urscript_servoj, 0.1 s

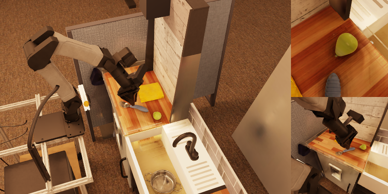R joints 7 73 36 -24 28 36, 262 -27 47, 48 -41 -78, -61 -79 5, 21. Camera 43 -843 990, 22 64 -73, 95 -32 0
servoj([0.1138, 1.2752, 0.6208, -0.4128, 0.4857, 0.6264])
rq_move(183)

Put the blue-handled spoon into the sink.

servoj([0.1236, 1.2695, 0.6053, -0.3846, 0.4729, 0.6571])
rq_move(181)
